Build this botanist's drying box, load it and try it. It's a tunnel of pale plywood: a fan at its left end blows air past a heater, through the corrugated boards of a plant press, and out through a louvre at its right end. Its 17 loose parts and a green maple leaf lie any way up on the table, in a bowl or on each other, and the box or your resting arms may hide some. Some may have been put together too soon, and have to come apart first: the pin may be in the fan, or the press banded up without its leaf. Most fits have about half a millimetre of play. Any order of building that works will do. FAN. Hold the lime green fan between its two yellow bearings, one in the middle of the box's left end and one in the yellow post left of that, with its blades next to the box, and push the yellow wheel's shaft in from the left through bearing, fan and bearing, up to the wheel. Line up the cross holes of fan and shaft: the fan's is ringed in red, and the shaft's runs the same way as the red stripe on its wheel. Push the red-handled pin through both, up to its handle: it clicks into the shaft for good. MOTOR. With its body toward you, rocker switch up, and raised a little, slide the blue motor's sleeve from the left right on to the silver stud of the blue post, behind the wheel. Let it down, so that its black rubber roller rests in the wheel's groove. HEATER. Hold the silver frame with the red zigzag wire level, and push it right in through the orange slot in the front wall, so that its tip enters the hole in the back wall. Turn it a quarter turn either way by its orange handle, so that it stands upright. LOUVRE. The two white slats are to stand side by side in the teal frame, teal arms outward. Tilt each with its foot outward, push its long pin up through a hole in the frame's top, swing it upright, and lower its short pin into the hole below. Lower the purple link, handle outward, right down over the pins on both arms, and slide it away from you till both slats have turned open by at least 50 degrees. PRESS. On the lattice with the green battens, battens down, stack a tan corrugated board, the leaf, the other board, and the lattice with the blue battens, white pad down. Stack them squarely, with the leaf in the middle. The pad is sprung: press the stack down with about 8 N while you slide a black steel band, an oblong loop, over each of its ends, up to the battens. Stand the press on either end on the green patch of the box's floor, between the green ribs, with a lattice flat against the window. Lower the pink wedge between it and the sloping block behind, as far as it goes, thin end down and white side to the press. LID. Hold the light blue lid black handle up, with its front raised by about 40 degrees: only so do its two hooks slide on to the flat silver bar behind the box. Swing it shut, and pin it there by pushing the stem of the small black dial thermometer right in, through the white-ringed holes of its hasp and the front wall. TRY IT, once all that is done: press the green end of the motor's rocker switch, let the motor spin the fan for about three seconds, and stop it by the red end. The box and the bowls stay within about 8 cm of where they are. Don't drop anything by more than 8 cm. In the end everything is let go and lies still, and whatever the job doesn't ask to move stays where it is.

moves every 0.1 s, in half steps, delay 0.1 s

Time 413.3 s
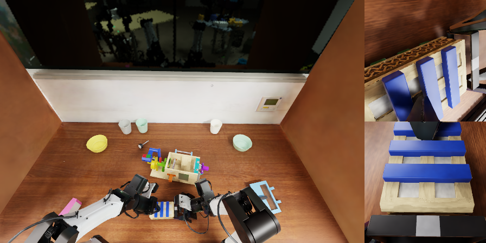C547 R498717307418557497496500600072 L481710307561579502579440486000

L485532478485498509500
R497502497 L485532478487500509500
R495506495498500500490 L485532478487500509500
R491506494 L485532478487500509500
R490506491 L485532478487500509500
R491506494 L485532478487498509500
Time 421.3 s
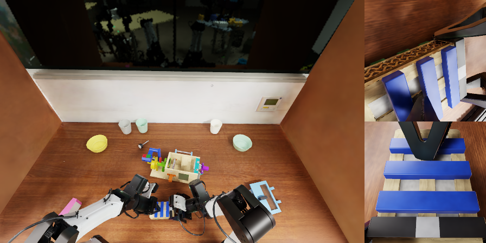C547 R492717307418557497496500600072 L481710307561579502579440486000

R487492503 L485532478487500511500
R487492501 L485532478487500511500
R489492501 L485532478487500509500
R489492501 L485530478487500509500
R489492501 L485532478487500511500
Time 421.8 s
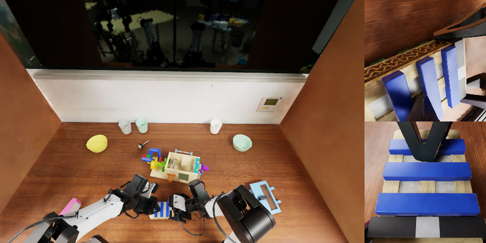C547 R492717307418558497496500600072 L481710307561579502579440486000

R489492501 L485532478487500511500
R491492502 L485532478487500511500
R491492502 L485532478487500511500
R491492502 L485532478487500509500
R491492502 L485530478487500509500
R496496501501498502490 L485532478487500511500
R500500500500500500490 L485532478487500511500
R500500500500500500523 L485532478487500511500
R500500500500500500523 L485532478487500511500
R502500500500502500514 L485530478487500509500
R504502501 L485530478487500509500
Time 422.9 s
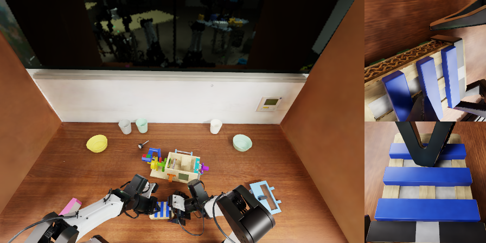C547 R491716307418557497496499600093 L481710307561579502579440486000

R504504499 L485532478487500511500
R505504497 L485532478487500511500
R505504497 L485532478487500511500
R505504497 L485530478487500509500
R505504497 L485530478487500509500
R505506497 L485532478487500511500
R505506497 L485532478487500511500
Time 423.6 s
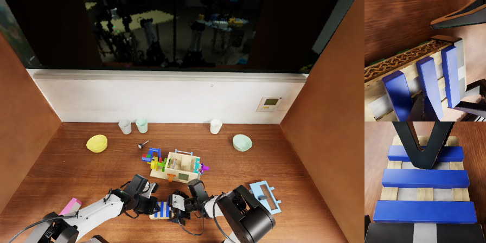C547 R491716307418557498496498600093 L481710307561579502579440486000

R505506497 L485532478487500511500
R505504497 L485532478487500511500
R502502499 L485530478487500509500
L485530478487500509500
L485532478487500511500
